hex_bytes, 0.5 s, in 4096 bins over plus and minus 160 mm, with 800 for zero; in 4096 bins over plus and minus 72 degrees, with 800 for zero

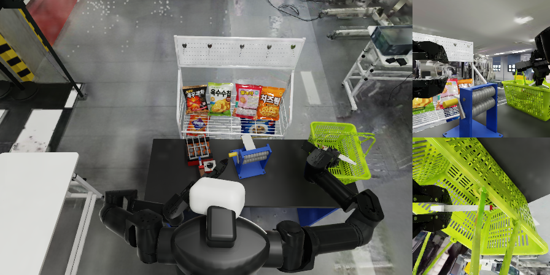R 684 1131 589, 62 68 39, 39 -69 61, 12. L 89 1036 510, 67 -1 74, 0 100 1, 24. Camera 1322, -1 85 53, 100 1 0

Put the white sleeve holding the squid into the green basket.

81E8078228067FD7F7B46800800800800800800BD6
